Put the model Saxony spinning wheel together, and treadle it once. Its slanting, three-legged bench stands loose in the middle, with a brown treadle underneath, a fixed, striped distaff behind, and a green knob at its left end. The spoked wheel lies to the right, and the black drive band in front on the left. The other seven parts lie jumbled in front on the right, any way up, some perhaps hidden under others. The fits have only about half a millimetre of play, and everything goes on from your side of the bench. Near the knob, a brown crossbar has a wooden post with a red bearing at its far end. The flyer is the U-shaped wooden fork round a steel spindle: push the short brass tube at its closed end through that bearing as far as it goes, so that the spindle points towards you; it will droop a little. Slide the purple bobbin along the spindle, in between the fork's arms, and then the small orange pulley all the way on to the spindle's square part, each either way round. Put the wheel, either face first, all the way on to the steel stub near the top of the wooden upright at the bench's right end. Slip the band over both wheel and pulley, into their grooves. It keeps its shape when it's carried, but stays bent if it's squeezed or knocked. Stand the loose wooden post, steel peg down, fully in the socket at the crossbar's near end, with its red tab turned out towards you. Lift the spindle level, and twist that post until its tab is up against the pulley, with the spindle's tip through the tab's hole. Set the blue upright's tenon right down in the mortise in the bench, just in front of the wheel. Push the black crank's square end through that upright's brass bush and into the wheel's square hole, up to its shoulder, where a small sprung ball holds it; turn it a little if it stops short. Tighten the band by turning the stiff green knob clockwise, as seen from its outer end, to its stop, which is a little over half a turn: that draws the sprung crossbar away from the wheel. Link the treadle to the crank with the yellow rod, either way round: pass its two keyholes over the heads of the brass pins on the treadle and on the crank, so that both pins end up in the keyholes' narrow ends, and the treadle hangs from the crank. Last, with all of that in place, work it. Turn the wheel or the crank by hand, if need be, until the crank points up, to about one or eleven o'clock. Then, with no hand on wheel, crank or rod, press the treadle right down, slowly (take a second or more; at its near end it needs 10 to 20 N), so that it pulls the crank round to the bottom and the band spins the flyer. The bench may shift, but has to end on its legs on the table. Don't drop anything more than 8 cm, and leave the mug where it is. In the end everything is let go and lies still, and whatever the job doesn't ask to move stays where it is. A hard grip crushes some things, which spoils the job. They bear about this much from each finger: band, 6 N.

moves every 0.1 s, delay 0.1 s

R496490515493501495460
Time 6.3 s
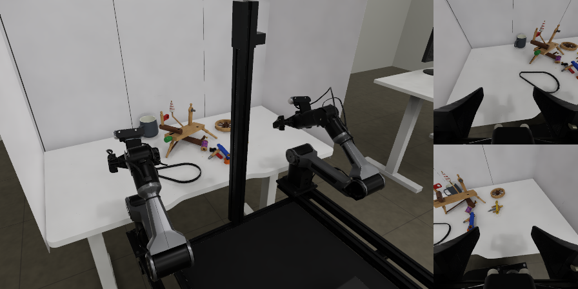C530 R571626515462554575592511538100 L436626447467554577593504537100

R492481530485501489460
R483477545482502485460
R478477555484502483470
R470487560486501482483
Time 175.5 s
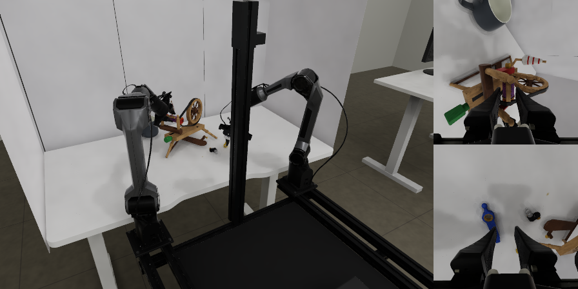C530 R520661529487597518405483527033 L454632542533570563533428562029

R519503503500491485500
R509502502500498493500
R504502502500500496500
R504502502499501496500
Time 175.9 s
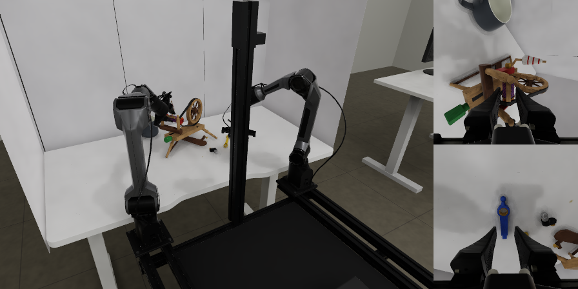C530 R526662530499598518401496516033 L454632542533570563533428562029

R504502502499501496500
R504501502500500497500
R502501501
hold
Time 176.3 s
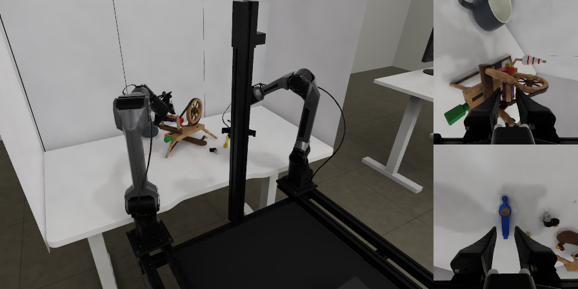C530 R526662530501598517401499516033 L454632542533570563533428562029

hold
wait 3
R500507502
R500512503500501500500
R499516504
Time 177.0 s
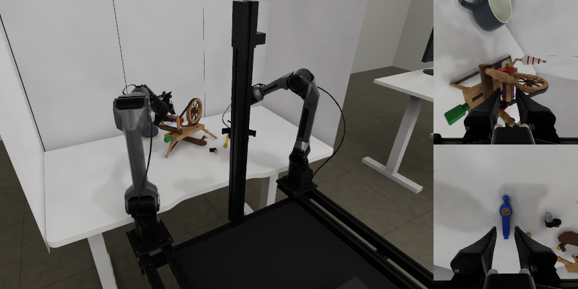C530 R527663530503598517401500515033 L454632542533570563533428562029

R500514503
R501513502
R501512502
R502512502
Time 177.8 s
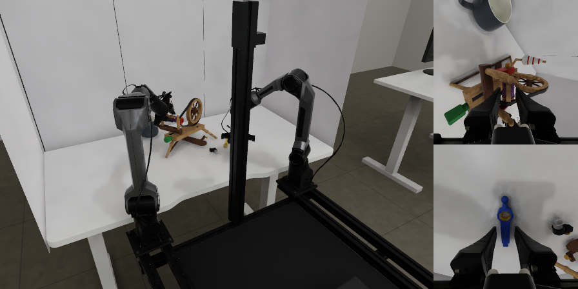C530 R526669532503598518401500515033 L454632542533570563533428562029

R502505500
R502503500
R502503500
R502503499
R502503500
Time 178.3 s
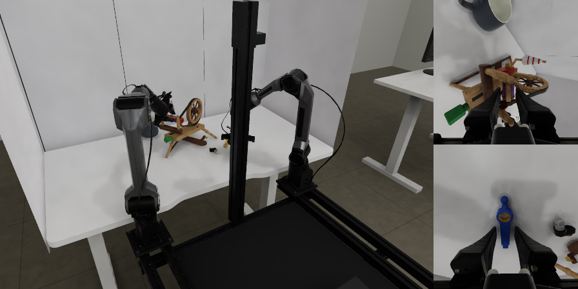C530 R526670532503598518401500515033 L454632542533570563533428562029

R502502500
R501501500
hold
hold
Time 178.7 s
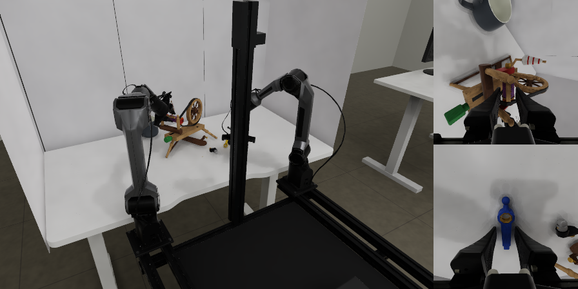C530 R527671532503598517401500516033 L454632542533570563533428562029

hold
R499500500500500500474
R500500500500500500474
R500500500500500500486
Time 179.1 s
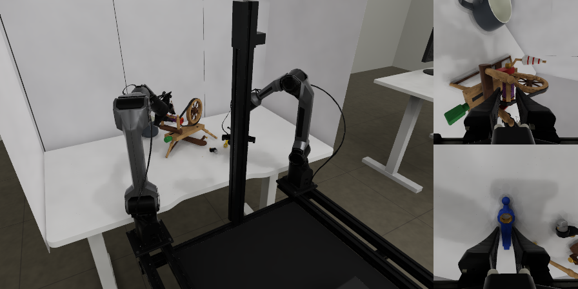C530 R527671532503598517401500516019 L454632542533570563533428562029

R500500500500500500491
R500500500500500500491
R500500500500500500491
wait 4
R499491499
R498482498
R492478504502506505490
R486476509504512510490
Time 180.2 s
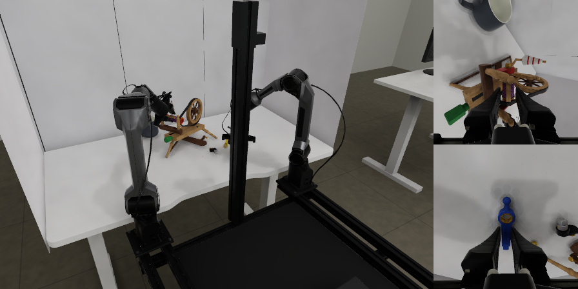C530 R527670532504598517401501516017 L454632542533570563533428562029

R479479515505519517490
R473482519506523521490
R467484526506527526490
R463486530506530530490
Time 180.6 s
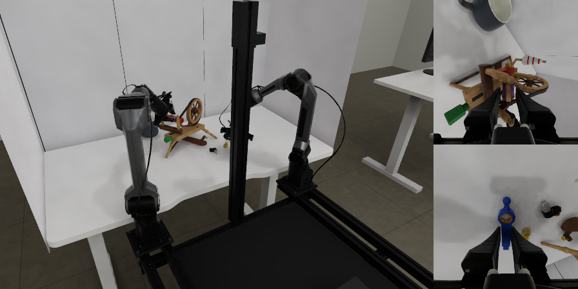C530 R522666535494597522408486536017 L454632542533570563533428562029

R462485532504531533490 L495493491500500502500
R463484531502531535490 L491485482501500503500
R465484528499529535490 L487488474503501511500
R467484526497528535490 L487496471504502518500
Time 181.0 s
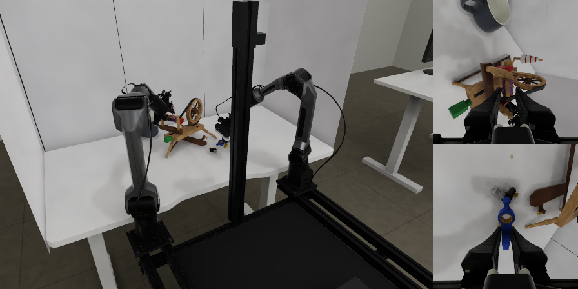C530 R511662545471590533435456562017 L453628539532569565534428560029

R469482524495527536490 L486506471507503526500
R470480523493526537490 L488509473511505531500
R471477521491524538490 L489508476515509534500
R472474520489522539490 L489506478517511536500
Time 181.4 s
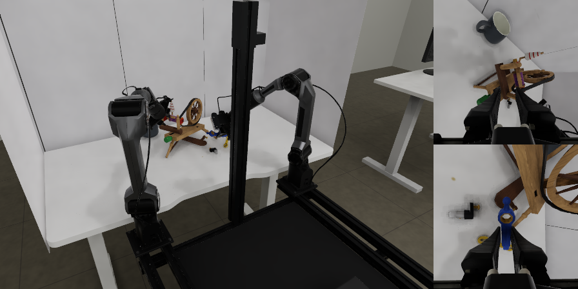C530 R502657553451577541477443579017 L449630528515571569556436553029

R474470518487520541490 L491504480519514537500
R476467516484519544490 L493502480519517537500
R478464512481516544490 L496502481520520536500
R480462510480513544490 L497503480520523536500
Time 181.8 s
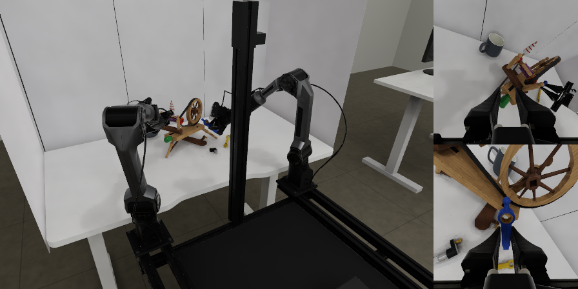C530 R494650559433558546521455587017 L446632520501559580584456532029

R483462507478510543490 L504508478520528534500
R485462505478507542490 L510511476519532532500
R486467503480504538490 L522520467515537524500
R486471502482502534490 L530526459512541518500
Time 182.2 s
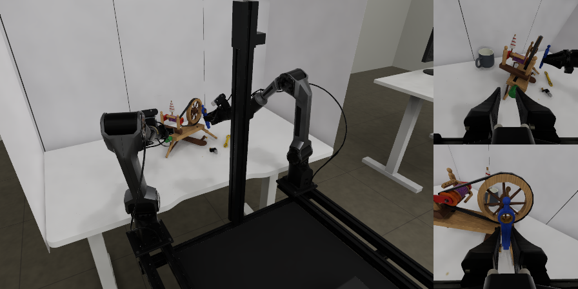C530 R489640562418534546546493588017 L446636512508543590599488496029

R483483503487500524490 L524519469507529510500
R480494504492500517490 L516509483503517504500
R485496504496500510490 L506504496501506501500
R490492504500500506490 L500504500
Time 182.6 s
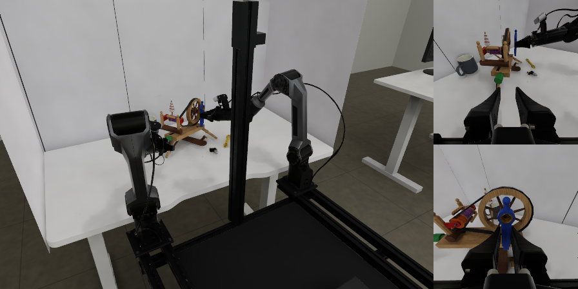C530 R485638562413522543547517587017 L453640503531537588594502466029

R494488502501500505490 L499504501
R494487502502500504490 L499504501
R495487501502500504490 L499504500
R495488501502500504490 L499502500
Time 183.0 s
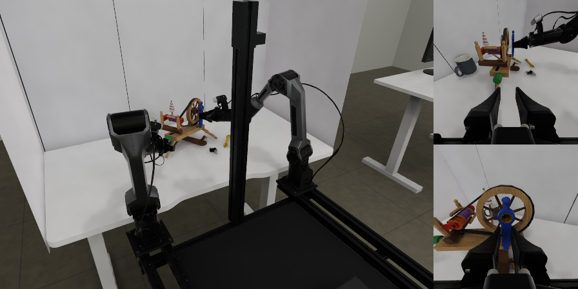C530 R484638563412521543547519586017 L453641503532537587594502465029

R496490501501500503490
R498493501
R499497501
hold
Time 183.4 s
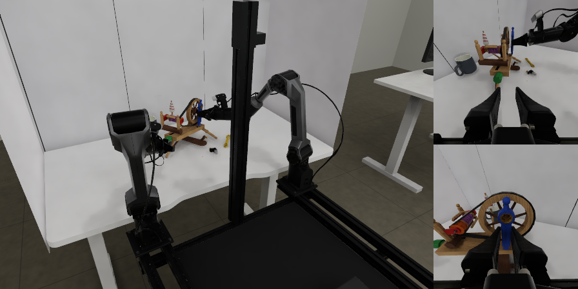C530 R482636563412518543546519586017 L453641503531537587594502466029

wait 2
R498501501501501499490
R496502501
R495504502502501498490
R496507502502501497490
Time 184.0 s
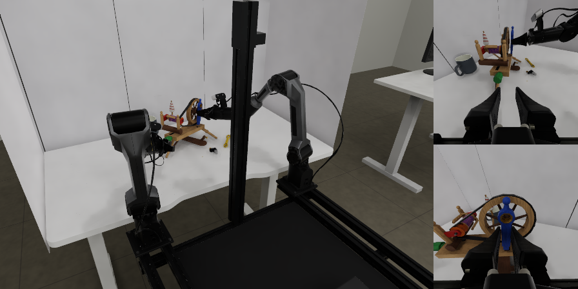C530 R482635563412517544547519586017 L453641503531537587594502466029

R498509501502501497490
R499509501
R499507500
R500505500
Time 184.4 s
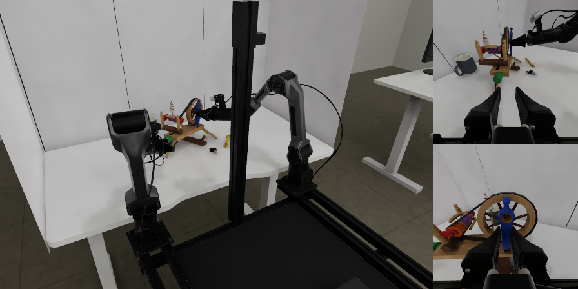C530 R481636564412517545548518586017 L453641503531537587594502466029

R500504500
R500504500
R500504500
R500503500
R500502500
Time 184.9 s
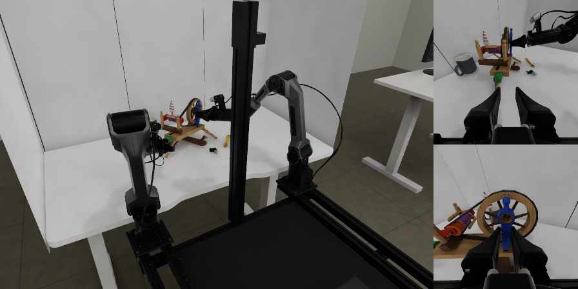C530 R480637564413518545548517586017 L453641503531537587594502466029

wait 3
R501501501
R502501502
R502501501
R501502500
R500503499
R500503499
R501503499
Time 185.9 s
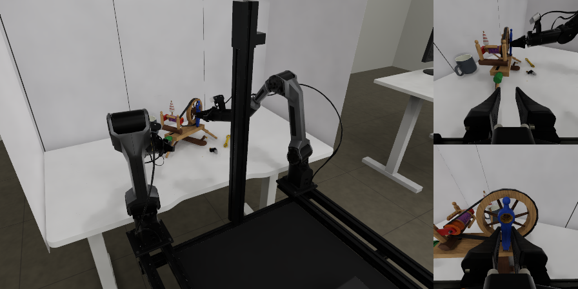C530 R480638564413518545548516586017 L453641503531537587594502466029

R501503500
R501503500
R501502499
R501502499
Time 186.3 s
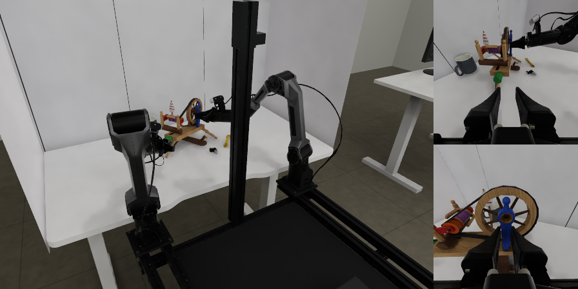C530 R480639564413519545548516586017 L453641503531537587594502466029

R501502499
R501503499
R501504498
R501505498
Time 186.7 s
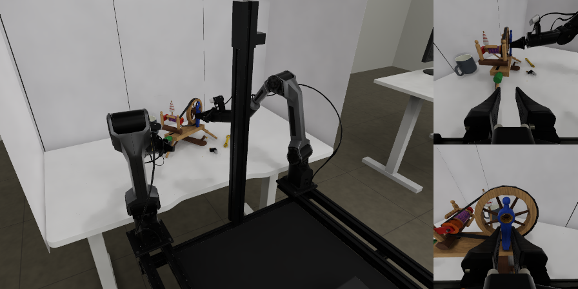C530 R480639564413518545548516586017 L453641503531537587594502466029

R501507498
R501508498
R501510498
R501511497
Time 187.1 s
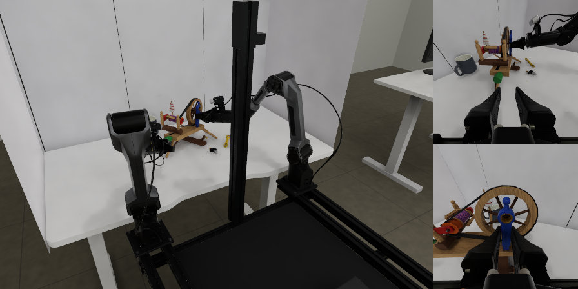C530 R480639564413517545548516586017 L453641503531537587594502466029

R500513497
R500500500500500500490
hold
hold
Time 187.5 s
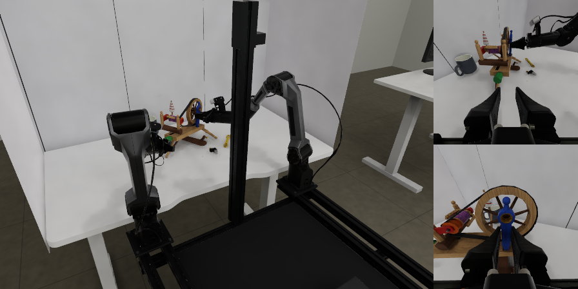C530 R480639564412516546548516586017 L453641503531537587594502466029

R500502500
hold
hold
R501501500499500498490
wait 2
R501501499499500498490
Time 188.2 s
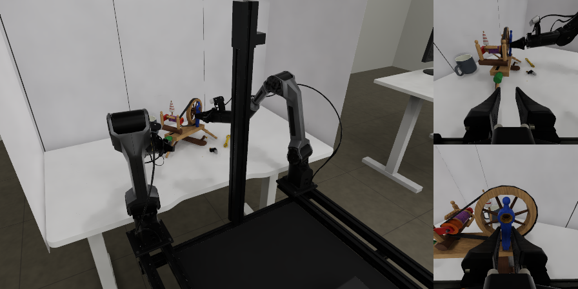C530 R480639564413517546548517586017 L453641503531537587594502466029

hold
hold
hold
hold
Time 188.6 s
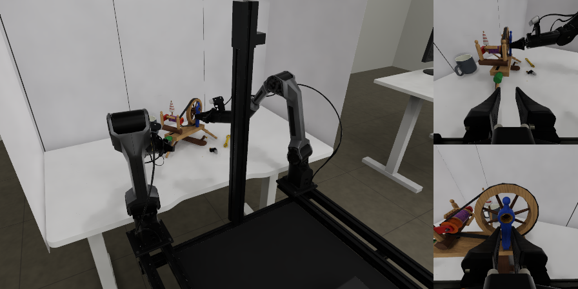C530 R480639564413518546548516586017 L453641503531537587594502466029

hold
R501501499
R501504499
R500506499
R500507498
R500509498
R500510498
R500512498
R500513498
R500513498
R501512498
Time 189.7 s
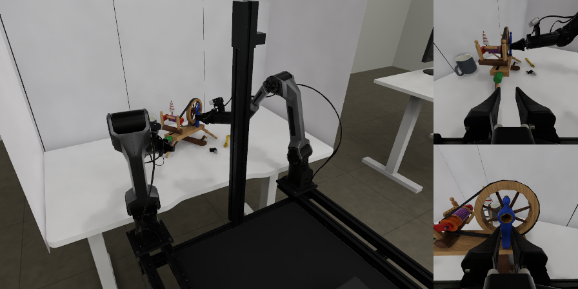C530 R480641563413518545548515586017 L453641503531537587594502466029

R501510499
R501509499
R501509499
R501509499
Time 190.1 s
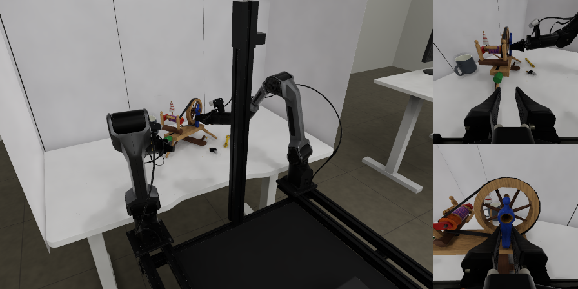C530 R480641563413518545548515586017 L453641503531537587594502466029

R501509499
R501507499
R501505499
R501504500
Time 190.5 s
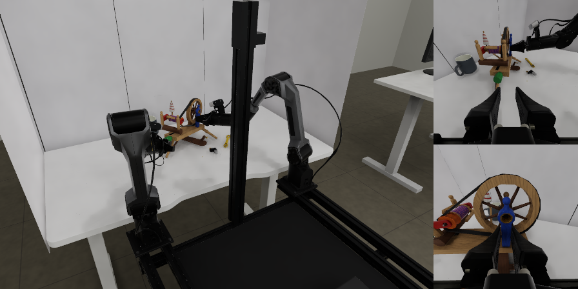C530 R480642563413517545548516586017 L453641503531537587594502466029

R500504500
R500504500
R500503499
R500502500
R500502500
R500502499
R500502500
R500502500
R500502500
R500502500
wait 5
R500501500499500500514
R500502500499500500514
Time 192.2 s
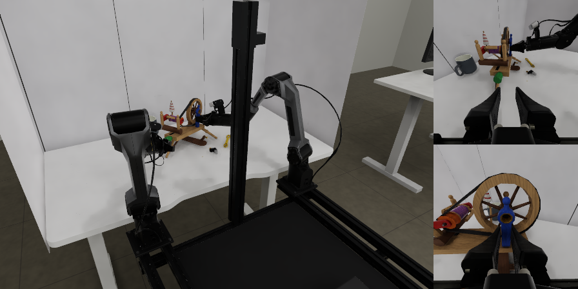C530 R480643563413517546548516586018 L453641503531537587594502466029

R500501500500500500511
R499490501502500503500
R498483501503500505500
R498484501503500505500
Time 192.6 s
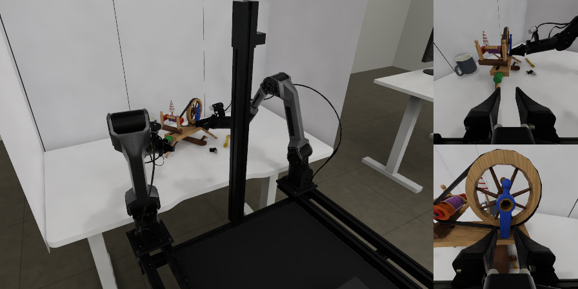C530 R481648563414523545549517585030 L453641503531537587594502466029

R498485501503500504500
R498488501502500503500
R498491501
R499494501
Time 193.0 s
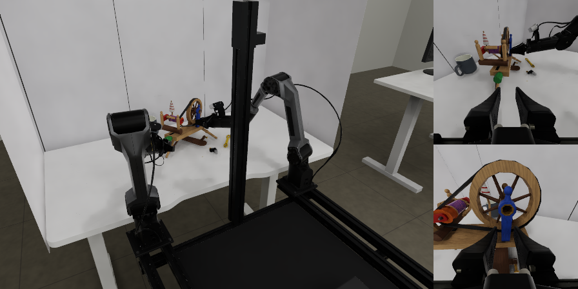C530 R481646563413520545549516586030 L453641503531537587594502466029

R499496501
R499497501
hold
hold
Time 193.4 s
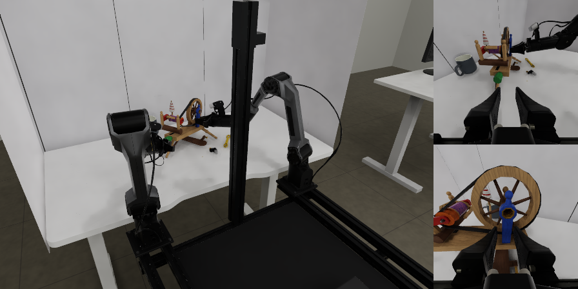C530 R480644563413519545548516586030 L453641503531537587594502466029

hold
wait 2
R512499494500500499500
R523498489501500497500
R525505482502499489500
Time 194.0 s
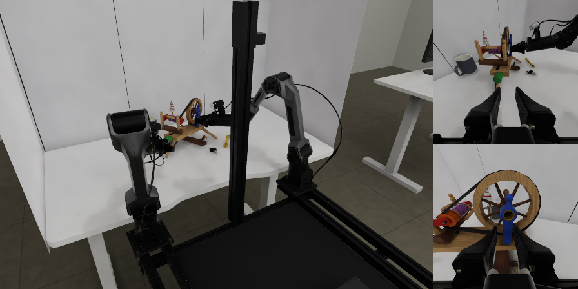C530 R481643562413518546549516586030 L453641503531537587594502466029

R521513479503498481500
R516522478504496471523
R514528477504495465523
R514532476505493460512
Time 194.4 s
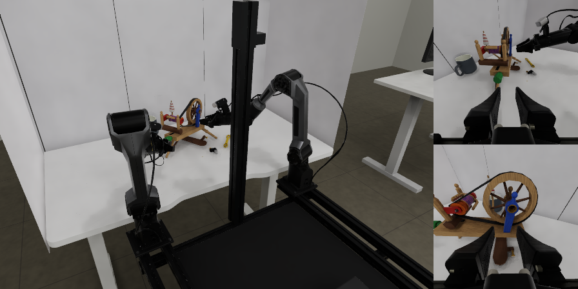C530 R487643557417532545549504587046 L453641503531537587594502466029

R515532476506491458500
R516528477505489456500
R518526477504488455500
R520526476503486454500
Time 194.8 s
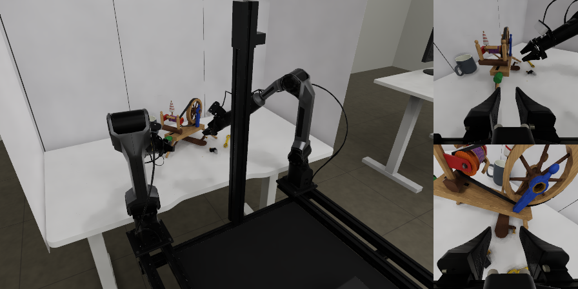C530 R491651548433563540535479591053 L453641503531537587594502466029

R522527475501483453500
R523526473498483453500
R525527471495483452500
R527526468492482452500
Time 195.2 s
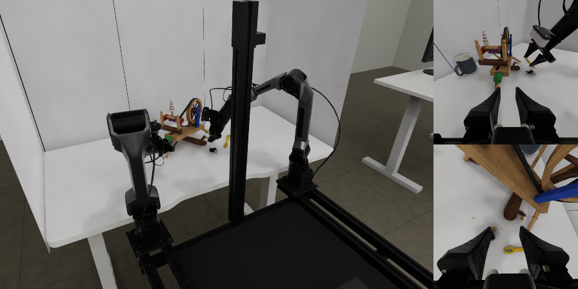C530 R495656541463587532504467594053 L453641503531537587594502466029

R529523467491482452500
R523517477493488466500
R517512487495494480500
R511508496498498491500
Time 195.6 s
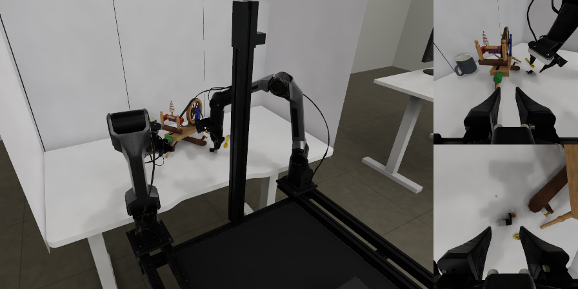C530 R501660531497598521474479594053 L453641503531537587594502466029

R507507499499500495500
R506507500499501496500
R506506501499501496500
R505505500499501496500
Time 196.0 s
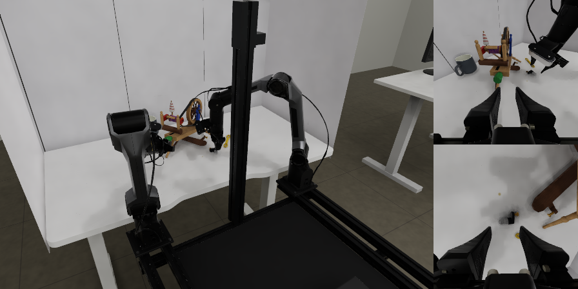C530 R502660531500598520473480594053 L453641503531537587594502466029

R504503500
R502502500
hold
hold
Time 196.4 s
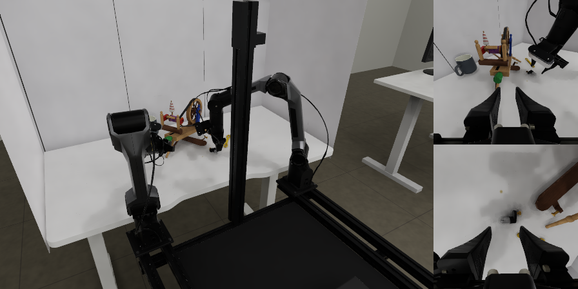C530 R503661531503598520473482594053 L453641503531537587594502466029

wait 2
R501506505494499500500
R501512508488499501500
R501511507489499501500
R499512505491499501500
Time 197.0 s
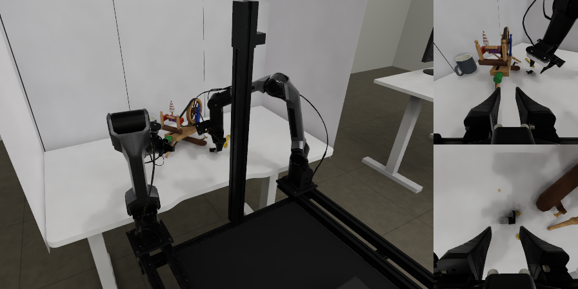C530 R503664533503599513473488595053 L453641503531537587594502466029

R497511504492499502500
R496511503493498502500
R497510503494499502500
R497509502497499502500
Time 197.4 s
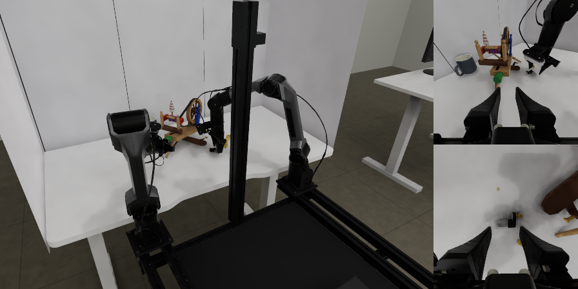C530 R503667534503600504472497596053 L453641503531537587594502466029

R497509502
R497509502499499502500
R498510501
R499508500
